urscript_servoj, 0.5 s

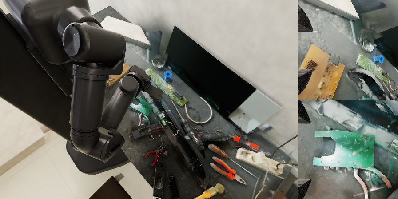R joints 38 -24 15 -134 -109 -8 -86, 127 -156 77, -10 19 -98, -95 -32 3, 95. L joints -36 103 -98 -128 37 -10 -6, 212 258 173, 36 -61 -71, -86 -51 0, 68. Camera -115 -567 957, 30 35 -89, 75 -66 0
servoj([0.6567, -0.4104, 0.2578, -2.3323, -1.9064, -0.1339, -1.5080]) # right
rq_move(26) # right
servoj([-0.6339, 1.7914, -1.7019, -2.2321, 0.6504, -0.1773, -0.1054]) # left
rq_move(89) # left

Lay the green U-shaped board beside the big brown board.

servoj([0.6380, -0.4116, 0.2888, -2.3212, -1.8907, -0.1637, -1.5083]) # right
rq_move(25) # right
servoj([-0.5896, 1.7897, -1.6619, -2.2273, 0.6537, -0.1836, -0.0999]) # left
